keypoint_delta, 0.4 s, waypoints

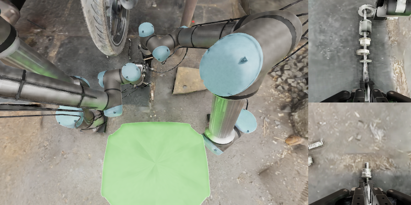R -45 726 513, -1 100 0, -15 0 -99, 10. L -93 728 364, 4 97 26, 99 -1 -12, 9. Camera 769, -1 95 31, 100 1 0

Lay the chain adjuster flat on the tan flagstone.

R493486444511499487496500514 L417489491517500480542500496
